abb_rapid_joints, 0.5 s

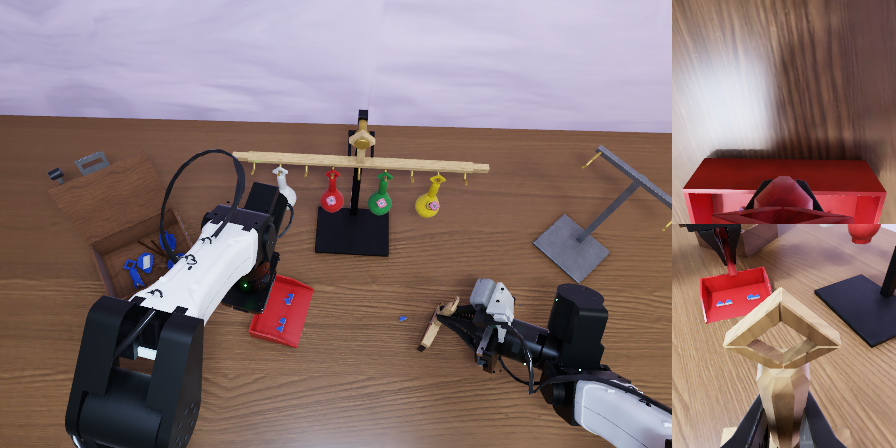R joints -4 87 25 23 -60 -33, 303 -121 123, 43 84 -32, 88 -47 -5, 14. L joints -14 114 77 -54 -7 -90, 354 190 56, 2 11 -99, 97 -23 0, 14. Camera 66 59 849, 47 -1 -88, 1 -100 2
T_ROB_R: MoveAbsJ [-3.8,87.3,24.8,22.5,-59.9,-33.0], vmax, fine, tool0;
T_ROB_R: g_MoveTo 13.8;
T_ROB_L: MoveAbsJ [-13.8,114.4,77.4,-53.9,-6.7,-89.5], vmax, fine, tool0;
T_ROB_L: g_MoveTo 13.6;

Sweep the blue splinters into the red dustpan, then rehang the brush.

T_ROB_R: MoveAbsJ [-19.0,82.7,30.4,-11.0,-71.3,-61.4], vmax, fine, tool0;
T_ROB_R: g_MoveTo 0.0;
T_ROB_L: MoveAbsJ [-13.9,114.9,77.5,-54.0,-7.0,-89.7], vmax, fine, tool0;
T_ROB_L: g_MoveTo 0.0;
